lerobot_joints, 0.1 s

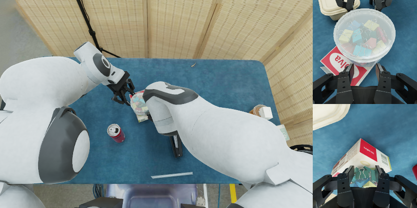R joints 20 22 11 -129 87 165 15, 507 47 77, 24 51 -82, -91 41 -2, 41. L joints -5 32 8 -108 -40 115 97, 558 158 77, -24 -53 -81, -91 42 0, 41. Camera 209 17 840, 40 1 -92, 9 -100 2
{"right_j1.pos": 19.9, "right_j2.pos": 21.6, "right_j3.pos": 11.2, "right_j4.pos": -128.9, "right_j5.pos": 87.3, "right_j6.pos": 165.1, "right_j7.pos": 14.8, "right_grip.pos": 49, "left_j1.pos": -5.2, "left_j2.pos": 31.8, "left_j3.pos": 8.0, "left_j4.pos": -108.1, "left_j5.pos": -40.2, "left_j6.pos": 115.1, "left_j7.pos": 97.3, "left_grip.pos": 49}

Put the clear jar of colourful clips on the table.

{"right_j1.pos": 21.0, "right_j2.pos": 22.6, "right_j3.pos": 11.3, "right_j4.pos": -126.7, "right_j5.pos": 83.4, "right_j6.pos": 164.8, "right_j7.pos": 20.2, "right_grip.pos": 49, "left_j1.pos": -7.0, "left_j2.pos": 29.0, "left_j3.pos": 7.5, "left_j4.pos": -111.7, "left_j5.pos": -40.7, "left_j6.pos": 117.2, "left_j7.pos": 95.8, "left_grip.pos": 49}
